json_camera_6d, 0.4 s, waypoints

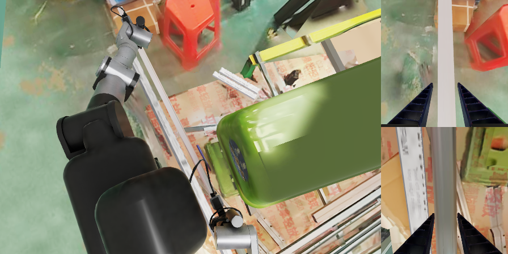R 134 361 1031, -5 7 100, 90 -43 7, 41. L -271 -427 1283, -20 -25 95, 90 -43 7, 46. Camera 1157, 0 -19 -98
{"right": {"position": [0.134, 0.361, 1.031], "rotation": [-0.430, -0.902, 0.038, 0.901, -0.427, 0.073], "gripper": 0.041}, "left": {"position": [-0.271, -0.427, 1.283], "rotation": [-0.394, -0.867, -0.306, 0.898, -0.434, 0.075], "gripper": 0.046}}

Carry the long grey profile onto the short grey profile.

{"right": {"position": [0.135, 0.365, 1.018], "rotation": [-0.431, -0.902, 0.039, 0.901, -0.427, 0.074], "gripper": 0.042}, "left": {"position": [-0.267, -0.428, 1.264], "rotation": [-0.391, -0.861, -0.324, 0.898, -0.434, 0.069], "gripper": 0.046}}
